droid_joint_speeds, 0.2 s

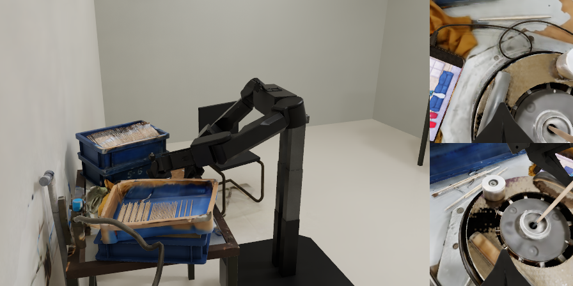R joints -39 21 71 -102 -42 -29 39, 561 42 89, 62 55 -56, 66 -76 -1, 0. L joints 75 -17 -96 45 70 -43 -29, 700 39 91, 14 -58 -80, -97 -26 1, 0. Torso joints 60. Base. Camera 939 1832 942, -26 -90 -34, -96 28 0

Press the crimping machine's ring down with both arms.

[0.04, 0.00, 0.00, 0.08, 0.00, 0.06, -0.09, 1.00, -0.04, 0.02, -0.01, -0.06, -0.04, -0.03, 0.06, 1.00, 0.000, 0.000, 0.000, 0.00]
